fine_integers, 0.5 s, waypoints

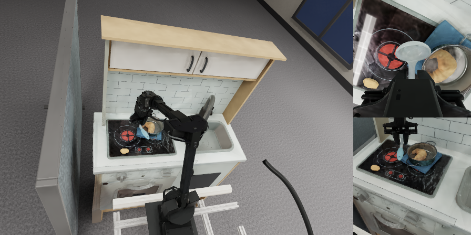R 345 86 76, 4 1 -100, 44 -90 1, 14. Camera -207 242 763, 61 -33 -72, -20 -94 27
34534,8582,7638,-30597,-7055,-656,1389

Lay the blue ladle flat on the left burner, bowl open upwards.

34291,13482,5901,-30738,-7196,-329,0
